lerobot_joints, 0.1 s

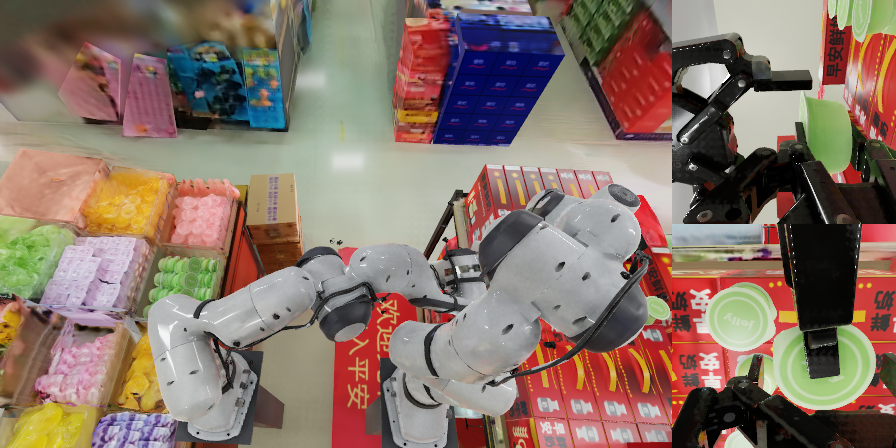R joints -26 2 -22 -137 0 139 40, 332 -638 339, -1 0 -100, 100 0 -1, 88. L joints -62 72 -10 -52 -151 146 74, 330 -630 330, 15 -99 0, 0 0 -100, 33. Camera -142 -35 1321, 51 1 -86, 4 -100 1
{"right_j1.pos": -25.6, "right_j2.pos": 2.5, "right_j3.pos": -22.0, "right_j4.pos": -136.7, "right_j5.pos": 0.2, "right_j6.pos": 138.6, "right_j7.pos": 40.0, "right_grip.pos": 100, "left_j1.pos": -62.1, "left_j2.pos": 71.9, "left_j3.pos": -10.5, "left_j4.pos": -51.5, "left_j5.pos": -151.1, "left_j6.pos": 145.9, "left_j7.pos": 73.5, "left_grip.pos": 37}

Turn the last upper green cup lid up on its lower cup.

{"right_j1.pos": -25.6, "right_j2.pos": 2.9, "right_j3.pos": -22.1, "right_j4.pos": -137.3, "right_j5.pos": 0.8, "right_j6.pos": 139.9, "right_j7.pos": 39.5, "right_grip.pos": 57, "left_j1.pos": -61.3, "left_j2.pos": 72.2, "left_j3.pos": -12.3, "left_j4.pos": -51.3, "left_j5.pos": -150.3, "left_j6.pos": 146.3, "left_j7.pos": 74.4, "left_grip.pos": 17}
